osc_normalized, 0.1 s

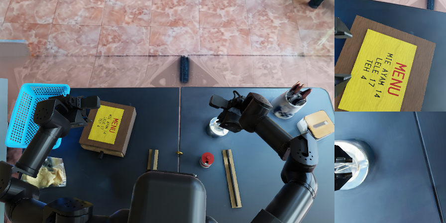R 526 -228 89, 6 31 -95, 98 -21 0, 14. L 479 387 156, 21 -22 -95, -97 -17 -17, 56. Camera 40 -1 1257, 40 2 -92, 8 -100 1

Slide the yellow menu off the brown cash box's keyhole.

[0.000, 0.000, 0.000, 0.000, 0.000, 0.000, 0.71, 0.006, 0.008, -0.020, 0.051, 0.043, -0.072, -0.07]
